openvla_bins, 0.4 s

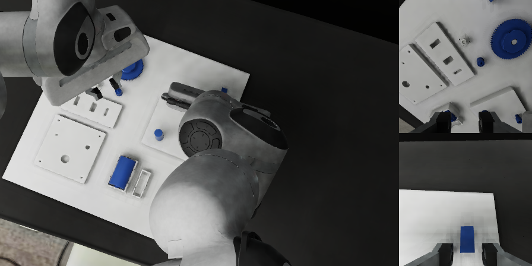R 44 -66 1126, 15 -28 95, 95 31 -6, 27. L -173 -83 1031, 16 57 80, 83 -52 20, 26. Camera 1109, 0 -22 -98

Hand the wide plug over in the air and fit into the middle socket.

128 128 128 128 128 128 92 128 119 129 124 137 134 92
